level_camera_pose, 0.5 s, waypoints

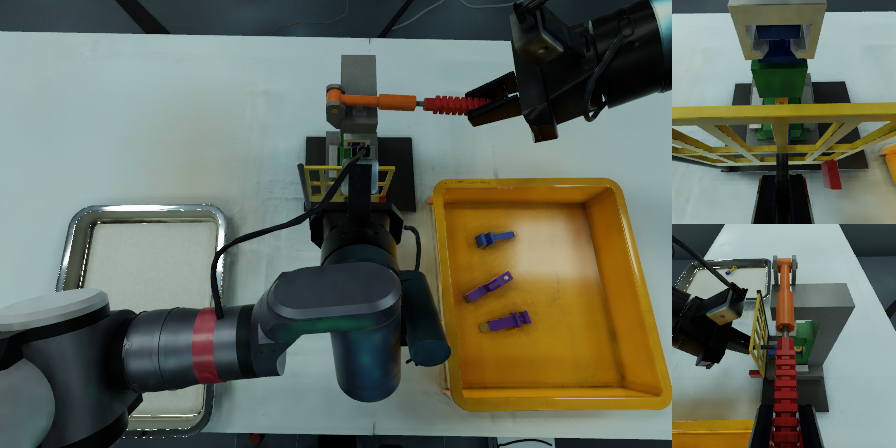R 173 377 260, -80 59 0, 1 1 100, 16. L 31 512 182, 0 68 74, 100 0 -1, 9. Camera 612, 1 96 29, 100 -1 0
R543594315420559500501501600016 L508628295500568574600500499009

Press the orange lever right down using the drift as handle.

R543587315432573500501501600000 L508628295500568574600500499000
